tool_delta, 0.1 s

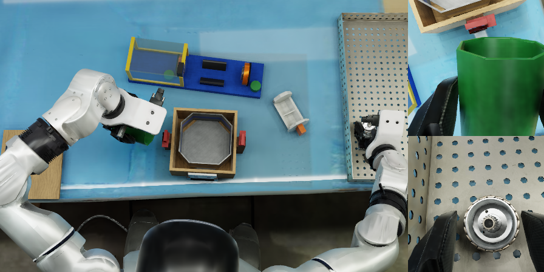R 372 935 253, 3 68 74, 100 2 -6, 47. L -125 793 209, 25 96 -9, -34 0 -94, 52. Camera 955, 0 97 24, 100 0 0

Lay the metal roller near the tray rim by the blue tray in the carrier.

R497502500500499499501 L500500500500500500489
